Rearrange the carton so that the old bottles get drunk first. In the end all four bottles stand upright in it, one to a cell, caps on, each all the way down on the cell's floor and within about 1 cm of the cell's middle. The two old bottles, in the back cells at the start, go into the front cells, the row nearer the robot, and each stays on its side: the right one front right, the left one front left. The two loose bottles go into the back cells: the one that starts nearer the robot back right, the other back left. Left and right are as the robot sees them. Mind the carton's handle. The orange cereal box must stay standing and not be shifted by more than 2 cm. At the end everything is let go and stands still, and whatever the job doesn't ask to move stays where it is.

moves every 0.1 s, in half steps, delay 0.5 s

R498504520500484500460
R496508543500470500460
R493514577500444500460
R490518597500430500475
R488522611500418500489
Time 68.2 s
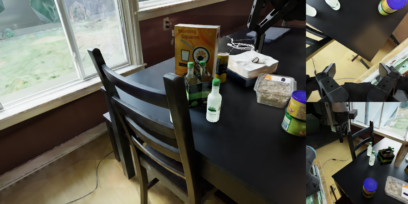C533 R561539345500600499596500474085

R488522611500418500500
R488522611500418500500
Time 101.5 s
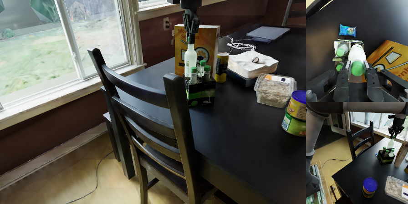C533 R532559446500600500484500599024

R502540498
R500518498
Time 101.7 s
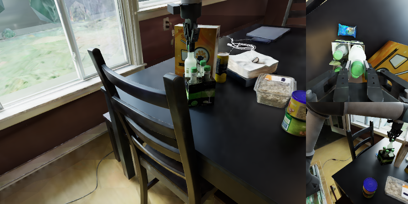C533 R532567446500600500484500599024

R500510498
R500504498
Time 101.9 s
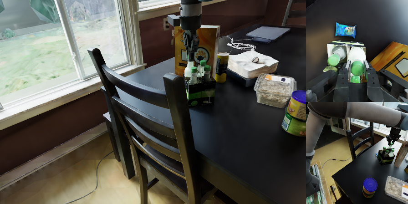C533 R532576446500600500484500599024

hold
R500502500500500500514
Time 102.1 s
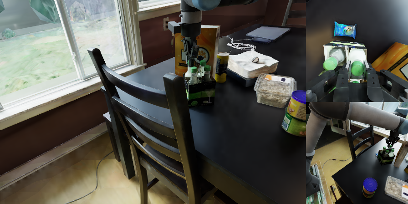C533 R532581446500600500484500599024

R500500500500500500511
R500500500500500500511
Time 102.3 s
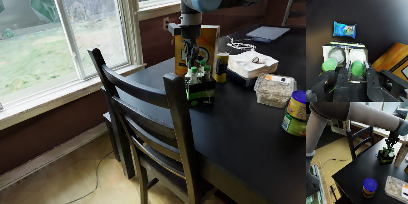C533 R532582446500600500484500599024

hold
hold
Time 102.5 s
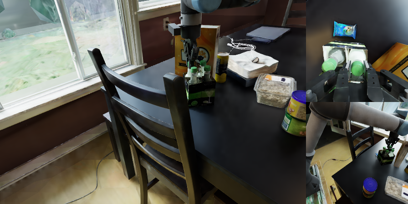C533 R532583446500600500484500599024

hold
R500484500
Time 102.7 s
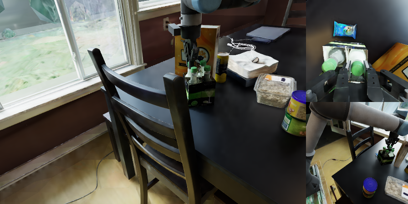C533 R532583446500600500484500599028

R500466500
R504428496
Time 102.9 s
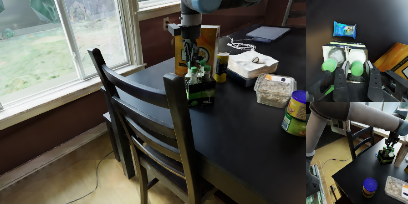C533 R532583446500600500484500599036

R507400493
R528388474500500502507
R546394454500500502507
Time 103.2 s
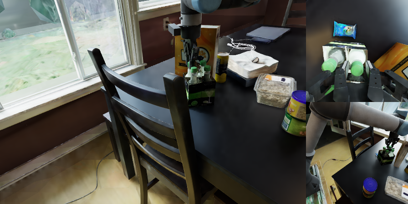C533 R532583446500600500484500599035

R567418434500500500506
R572434428
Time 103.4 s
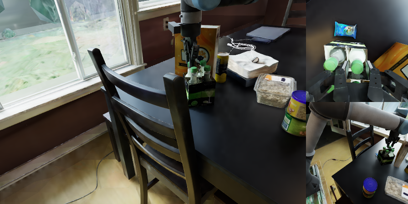C533 R532580445501600500484500599035

R559460441
R541470458
